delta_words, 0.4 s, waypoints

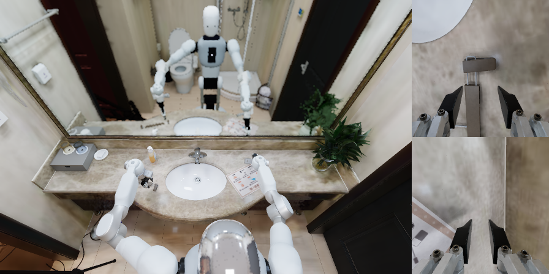R 389 1266 917, 9 72 68, 10 -69 72, 24. L -388 1242 660, 10 99 13, -28 15 -95, 50. Camera 1302, 0 74 67, 100 -1 0

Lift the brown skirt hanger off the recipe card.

R down 25 near 5 tipaway 0 L left 55 down 25 away 40 ccw 1 close 1
